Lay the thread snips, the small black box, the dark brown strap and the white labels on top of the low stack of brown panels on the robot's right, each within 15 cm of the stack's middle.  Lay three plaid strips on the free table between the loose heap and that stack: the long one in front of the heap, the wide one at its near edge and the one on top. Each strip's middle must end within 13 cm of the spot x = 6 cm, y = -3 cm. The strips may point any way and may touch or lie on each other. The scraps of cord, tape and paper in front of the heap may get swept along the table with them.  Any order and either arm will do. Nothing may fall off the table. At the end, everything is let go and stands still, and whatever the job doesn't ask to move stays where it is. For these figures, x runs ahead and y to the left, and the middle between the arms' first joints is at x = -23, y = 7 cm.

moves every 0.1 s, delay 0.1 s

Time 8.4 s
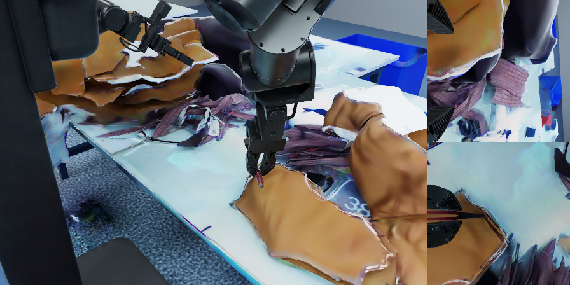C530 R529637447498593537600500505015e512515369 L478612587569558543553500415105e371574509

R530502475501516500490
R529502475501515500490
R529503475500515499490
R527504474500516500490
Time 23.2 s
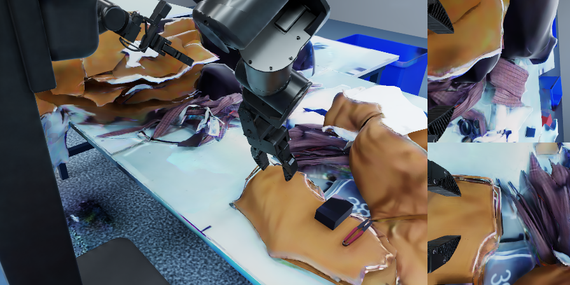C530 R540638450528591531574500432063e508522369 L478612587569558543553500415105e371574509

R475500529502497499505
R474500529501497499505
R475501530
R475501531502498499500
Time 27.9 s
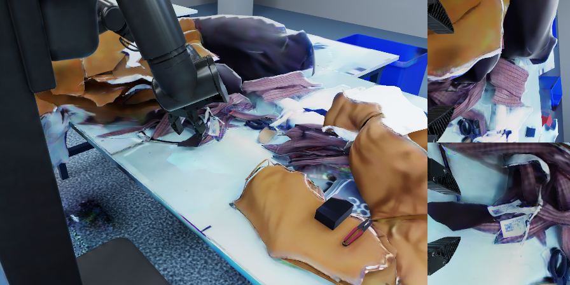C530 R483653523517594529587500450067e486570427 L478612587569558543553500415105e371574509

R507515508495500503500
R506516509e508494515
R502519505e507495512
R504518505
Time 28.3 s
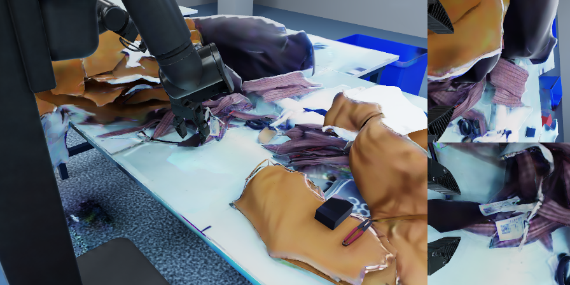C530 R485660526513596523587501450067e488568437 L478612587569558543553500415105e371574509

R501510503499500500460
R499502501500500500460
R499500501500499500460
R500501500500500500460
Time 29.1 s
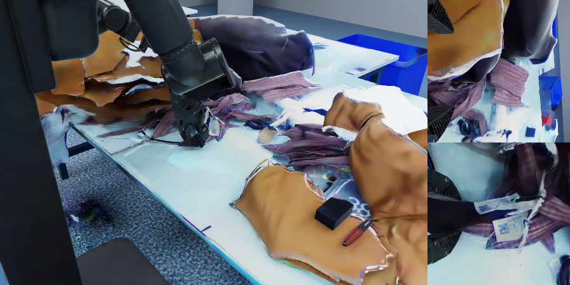C530 R486663527513597523587500450046e488567439 L478612587569558543553500415105e371574509

R486494476e505503474
R487491477e506501474
R493486477
R494481478
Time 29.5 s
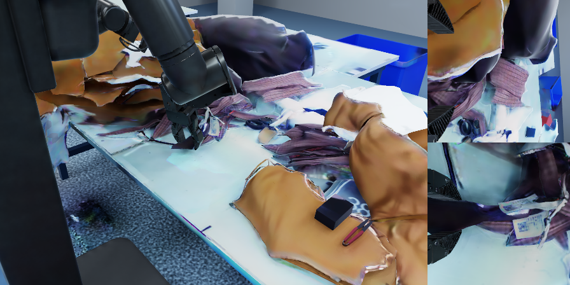C530 R481660517513597522587500450046e490568429 L478612587569558543553500415105e371574509

R500478481
R502476484
R502485492
R502495499
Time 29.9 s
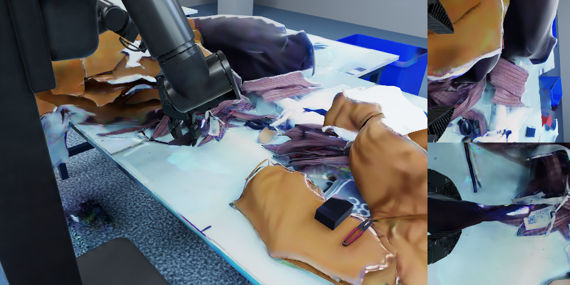C530 R480651510513597522587500450046e492568420 L478612587569558543553500415105e371574509

hold
hold
R511496491501501500490
R521492482501503499490
R527490477501504498490
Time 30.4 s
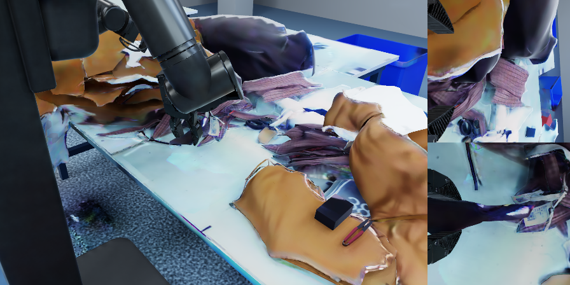C530 R483650508513596523586500450046e493567417 L478612587569558543553500415105e371574509

R524489479502503499490
R525490479502503499490
R526489478502504499490
R525489478501504499490
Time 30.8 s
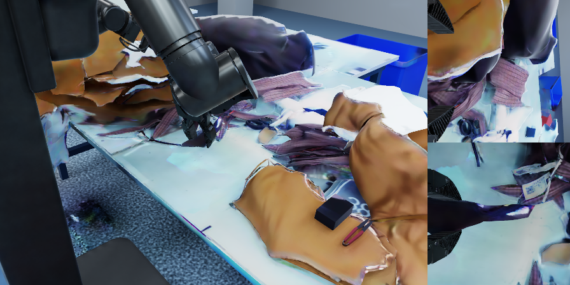C530 R493646498516596524584500446046e498563406 L478612587569558543553500415105e371574509

R526490478501504499490
R525489479502503499490
R526489478502503499490
R526489478502504499490
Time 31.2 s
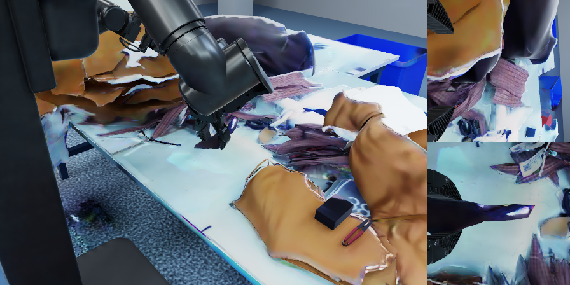C530 R504642489518595525581500442046e502556396 L478612587569558543553500415105e371574509

R526490478501504499490
R525491478501503499490
R526491478502503498490
R527494476501504499490
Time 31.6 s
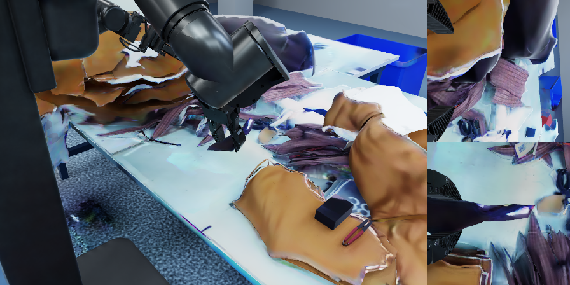C530 R514638480521594527578500438046e505548387 L478612587569558543553500415105e371574509

R526496476500503500490
R527497476500503500490
R528499475501503500490
R528501475501503500490
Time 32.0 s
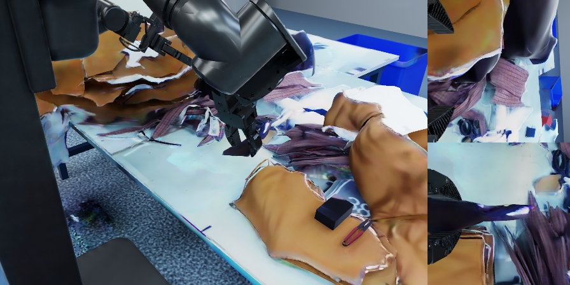C530 R524636471521594527576502435046e508539379 L478612587569558543553500415105e371574509

R528502474500503500490
R527502475500503500490
R528501474500503500490
R528501474500503500490
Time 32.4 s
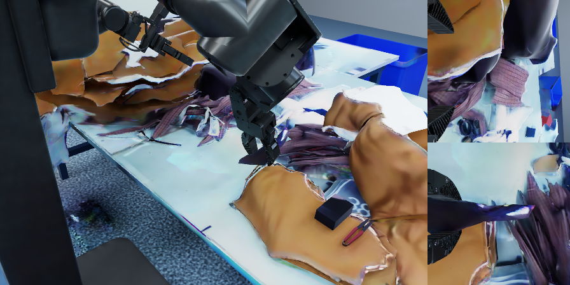C530 R534637461521594528573504432046e510531375 L478612587569558543553500415105e371574509

R529501474
R528501475500503500490
R528501475500503500490
R527502475500503500490
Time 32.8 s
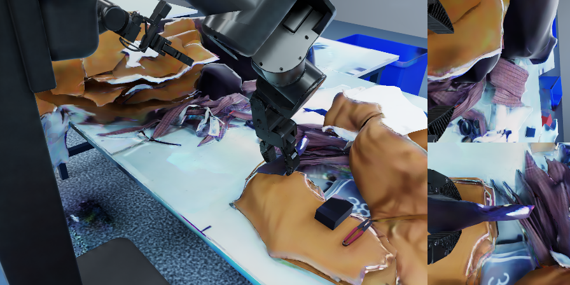C530 R546637450521594528570505429046e511523372 L478612587569558543553500415105e371574509

R527503476500503500490
R518502484
R514506488
R512510490
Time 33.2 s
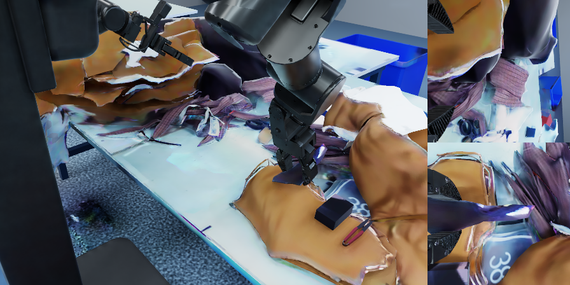C530 R553639443522594527569505428046e512521371 L478612587569558543553500415105e371574509

R512511490
R506507494
R505506496
R504507496
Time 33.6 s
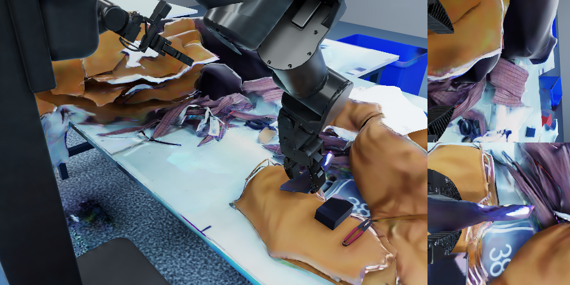C530 R557642440522594527569505427046e511522372 L478612587569558543553500415105e371574509

R504507496
R504507497
R504506498
R503506497
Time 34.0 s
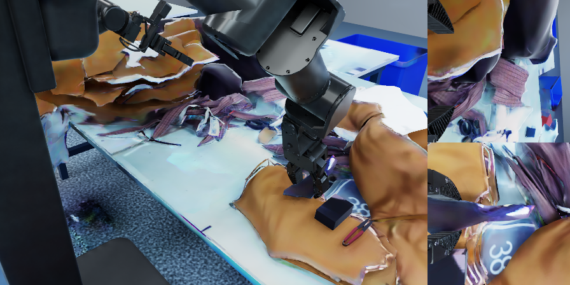C530 R559644438522594527569505427046e511524372 L478612587569558543553500415105e371574509

R503506497
R501503498500501500514
R500501500500501500513
R499500501500500500511
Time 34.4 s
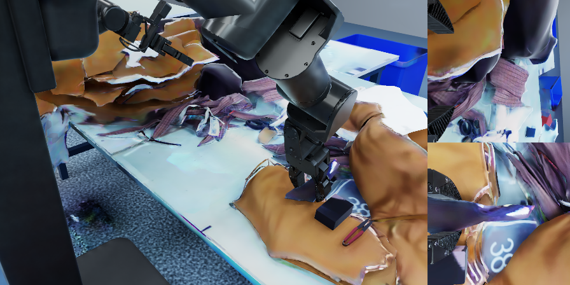C530 R560646437522594527568505427054e511525373 L478612587569558543553500415105e371574509

hold
hold
hold
hold
R495483498
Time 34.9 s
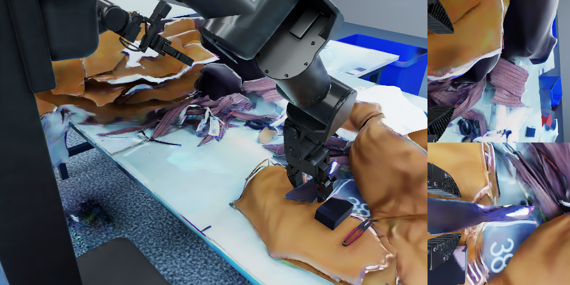C530 R560646437522594527568505427058e511524372 L478612587569558543553500415105e371574509

R491466496
R488472506501498498505
R481486517502497497505
R473497524503498499509
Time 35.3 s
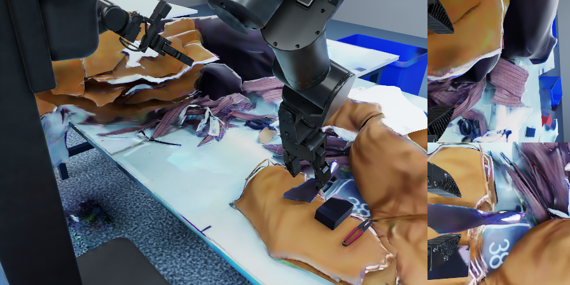C530 R556636439524593528569504428060e512516370 L478612587569558543553500415105e371574509

R475500525503498498507
R475502528504498498509
R474502528504498499507
R476502528503498498509
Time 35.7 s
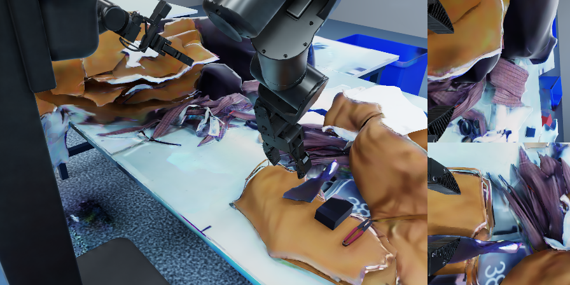C530 R547636450526591533571505430069e511519370 L478612587569558543553500415105e371574509

R476502528503498498507
R476501530504498498509
R477501529504498498507
R476501529504498498509
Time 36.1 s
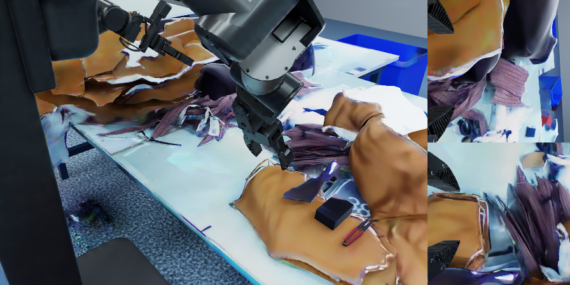C530 R538637461529588537573505432079e509527371 L478612587569558543553500415105e371574509

R477501529504498498507
R477501530504498498509
R478501530504498498507
R478503530502498500505
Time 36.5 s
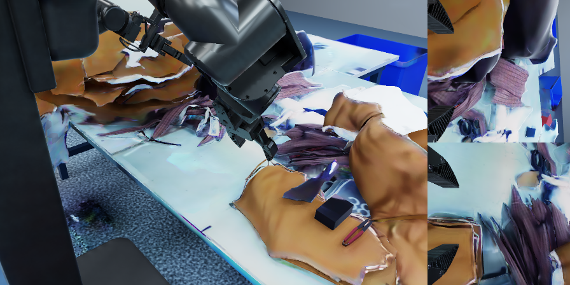C530 R528637474531585543575505434090e505537375 L478612587569558543553500415105e371574509

R479504530
R483503532501498500500
R483505531
R484505530500498501500
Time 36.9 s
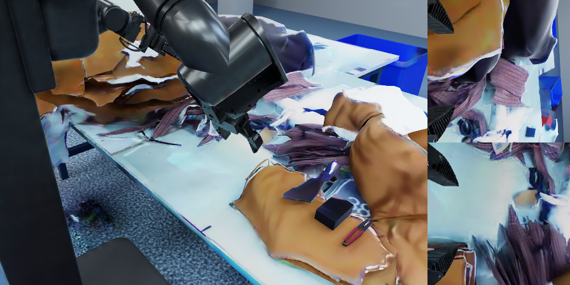C530 R521639485530585544577506436092e502546381 L478612587569558543553500415105e371574509

R483505531
R485505531500498501500
R483506531
R484505531500498500500e489521526
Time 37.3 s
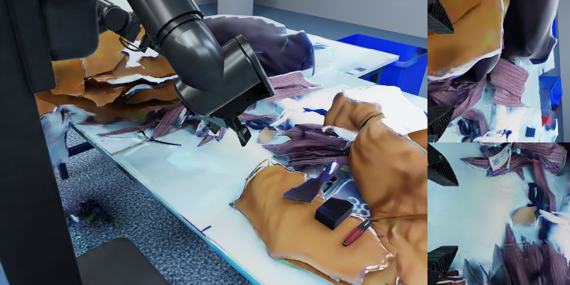C530 R513641498528585544578507438092e499556392 L478612587569558543553500415105e371574509

R482505531
R484505531500499501500
R484505531500498501500
R484505531
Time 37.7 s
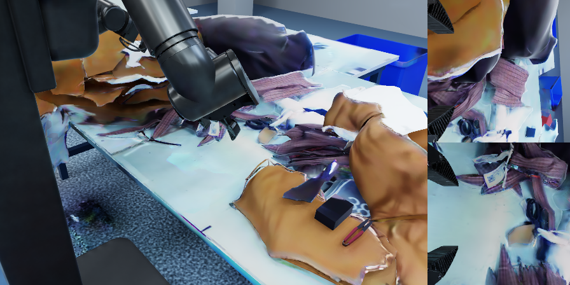C530 R507643510526585545580507440092e496562401 L478612587569558543553500415105e371574509

R484506530500498501500
R483506530
R485505530500498500500
R489503518
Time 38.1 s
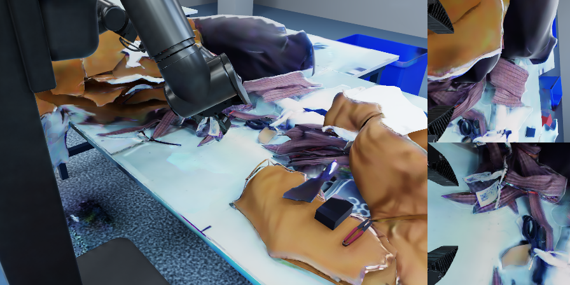C530 R499645524524586546581508443092e493567413 L478612587569558543553500415105e371574509

R492503515
R492505516499499500500
R489503518
R494502511
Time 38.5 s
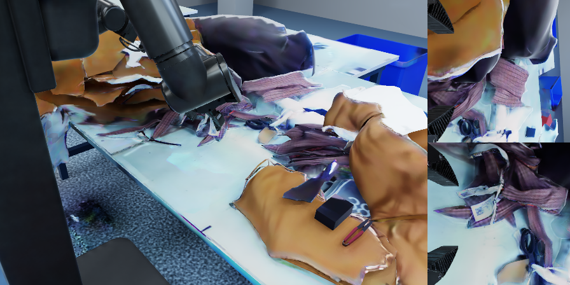C530 R496646529523586546582508444092e491568420 L478612587569558543553500415105e371574509

R495502509500499500500
R496503509
R496502509
R496502507
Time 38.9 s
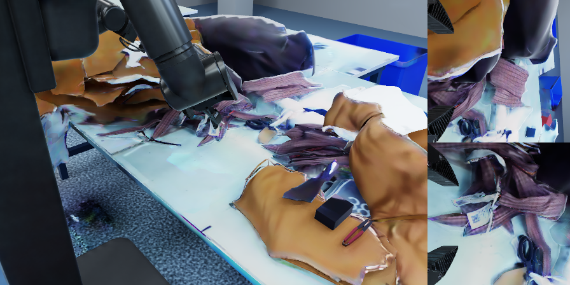C530 R494647533522586546583508444092e490569424 L478612587569558543553500415105e371574509

R496502506500499501500
R496501507
R497501507
R497501505
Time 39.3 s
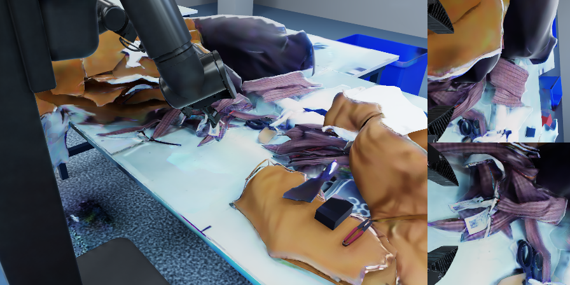C530 R492647536521586546583509445092e489569426 L478612587569558543553500415105e371574509

R499501502
hold
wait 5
R502510504
R505520508
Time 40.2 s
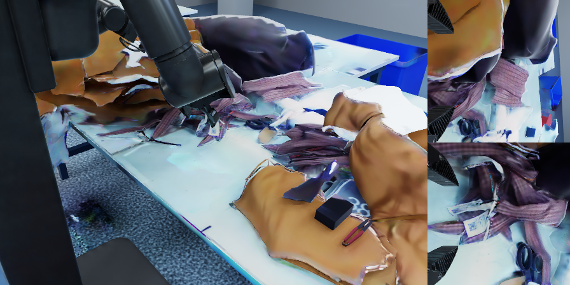C530 R492648537521586546583509445092e488569428 L478612587569558543553500415105e371574509

R506523507
R506520507
R505518506
R505517506
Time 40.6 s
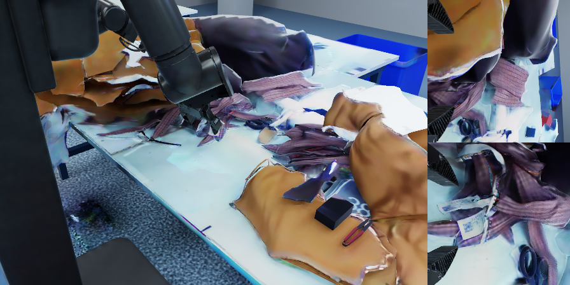C530 R494657540521586546583509445092e487569433 L478612587569558543553500415105e371574509

R507511495
R509504485
R512502479e515497482
R511501479e515496481
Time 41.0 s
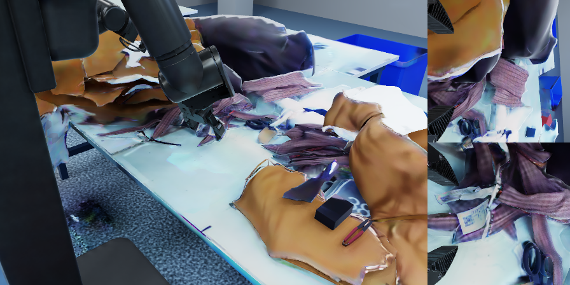C530 R496660538521586546583509445092e488569432 L478612587569558543553500415105e371574509

R513500480
R510500481
R509501480
R511500480
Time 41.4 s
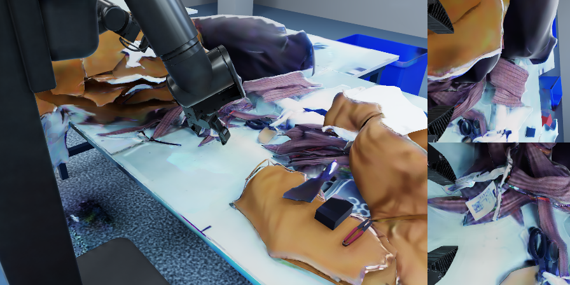C530 R501661529521586546583509446092e493567424 L478612587569558543553500415105e371574509

R512500482
R512501483
R512502485
R513502486
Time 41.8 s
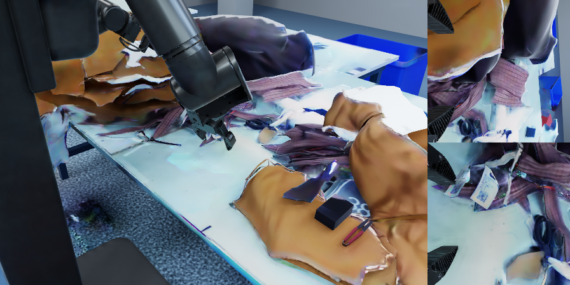C530 R505661523521586546583509446092e495566419 L478612587569558543553500415105e371574509

R498495495
R483488504
R482490507
R484489511504501505500
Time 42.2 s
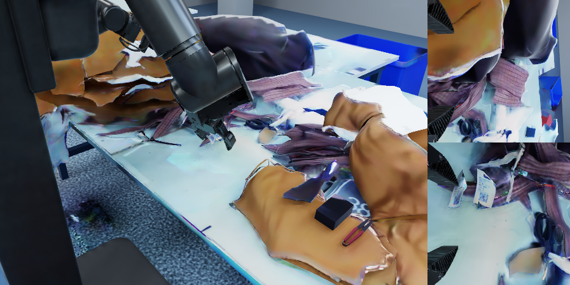C530 R503659521522586546583509445092e495566416 L478612587569558543553500415105e371574509

R483485513506501508500
R483481517508501509494
R486482516507502508494
R494491508504501504495
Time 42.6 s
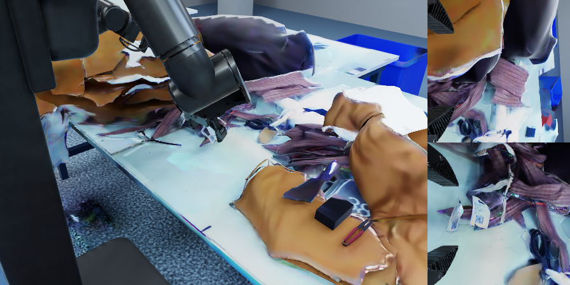C530 R496653527513584553581522445090e494566415 L478612587569558543553500415105e371574509

R498496503
hold
hold
hold
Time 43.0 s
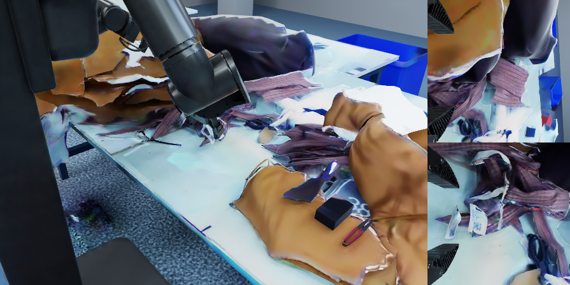C530 R495652529511583555580525446086e494566416 L478612587569558543553500415105e371574509

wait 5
R502506504500494500500
R503513508500489500500
R509515510499493499500
R508515511
R507515511
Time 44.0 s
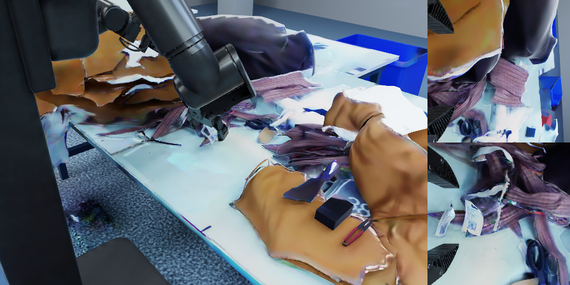C530 R497657532506583556585525454086e496565421 L478612587569558543553500415105e371574509

R507514510
R504508507500499500460
R501502503500499500460
R500500501500500500460
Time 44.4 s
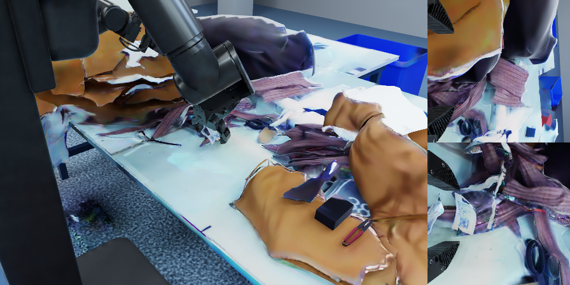C530 R500660535506583556585525454070e496566425 L478612587569558543553500415105e371574509

R499500501500500500460
R498501500500500500460
R498500500500500500460
R498489493500499500460
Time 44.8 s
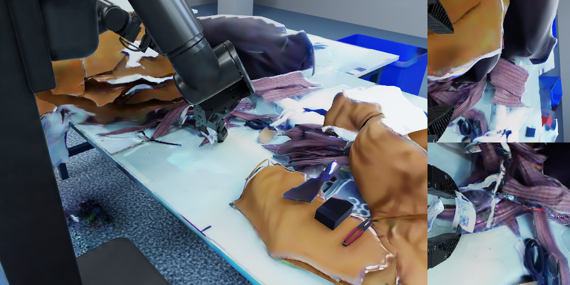C530 R500660535506582556585525454054e496565424 L478612587569558543553500415105e371574509

R497478486
R501475484
R500476486
R500486492
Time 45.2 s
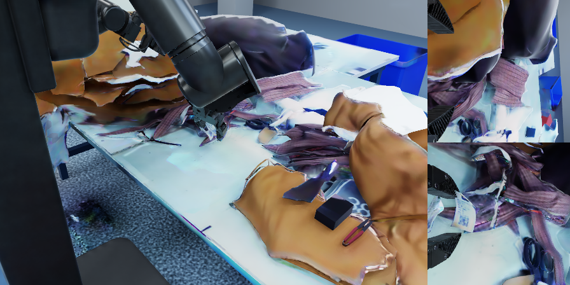C530 R499651529505583556585525455054e499564418 L478612587569558543553500415105e371574509

R501495498
hold
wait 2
R507495488
R514492477
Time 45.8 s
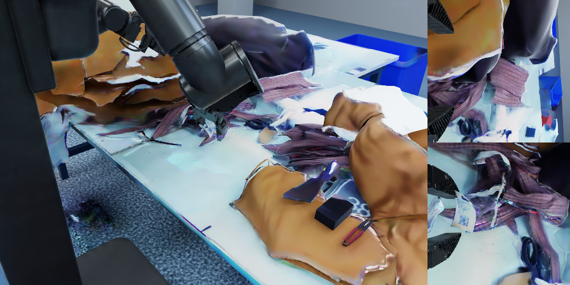C530 R499649527505582557585526455054e501562413 L478612587569558543553500415105e371574509

R518491471
R516490472
R516490472
R517490471
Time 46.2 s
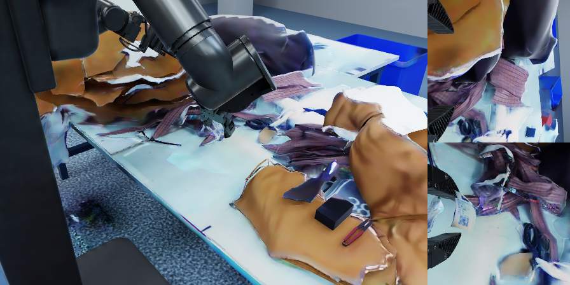C530 R505646517505583556585525455054e504558404 L478612587569558543553500415105e371574509

R517489472
R517489472
R516490472
R516490472
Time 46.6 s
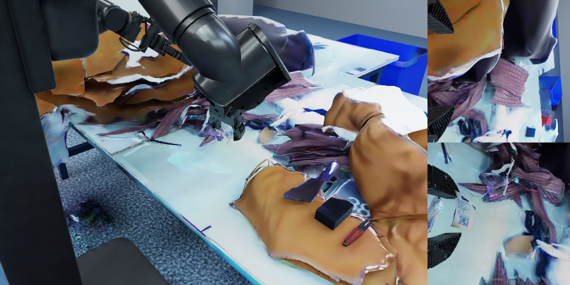C530 R512641505505583556585525455054e507551394 L478612587569558543553500415105e371574509

R516490472
R517489472
R518491472
R518492472
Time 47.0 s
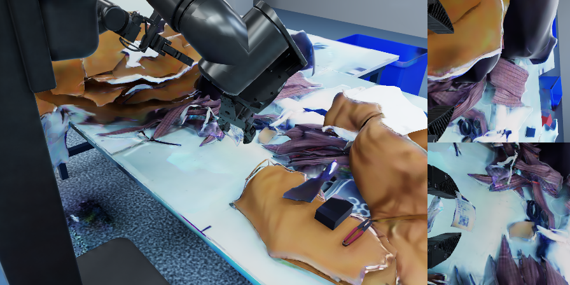C530 R518637494505582556585526455054e510542385 L478612587569558543553500415105e371574509

R518493471499503500490
R519495471498505499490
R519497472497506499490
R520498472497507499490
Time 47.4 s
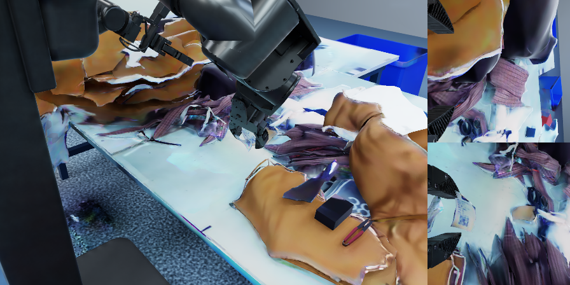C530 R526635482508583554583524450054e511533378 L478612587569558543553500415105e371574509

R521499472498507499490
R520500471497507499490
R520501471497507500490
R521500472497507499490
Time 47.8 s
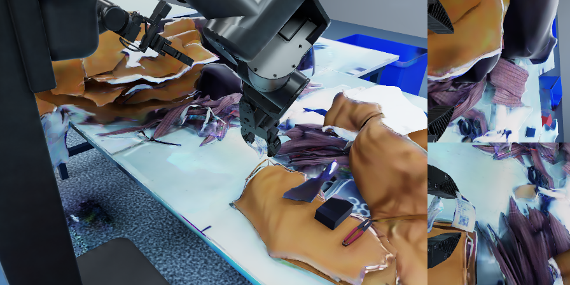C530 R534634471514585550578522441054e512526374 L478612587569558543553500415105e371574509

R522503471497508499490
R520505473497507499490
R513505483498504499490
R510508488
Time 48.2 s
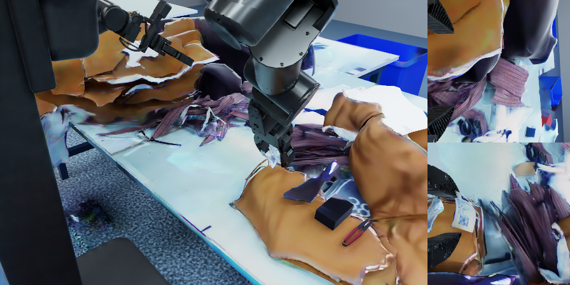C530 R542635460520587545572518433054e512521372 L478612587569558543553500415105e371574509

R510511488
R509512487
R504508492
R503507494
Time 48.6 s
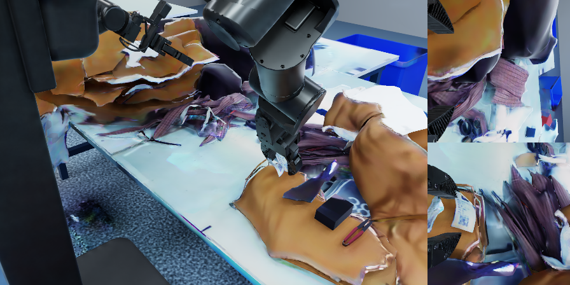C530 R545639456520587545571518432054e512521371 L478612587569558543553500415105e371574509

R504507495
R504508495
R503507495
R503507496
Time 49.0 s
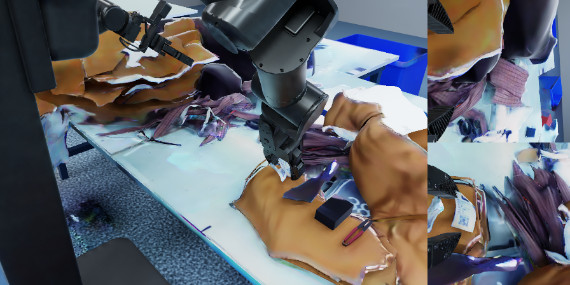C530 R547641455520587545571518432054e511522372 L478612587569558543553500415105e371574509

R503506496
R502506496
R502503498500500500520
R500501499500500500520
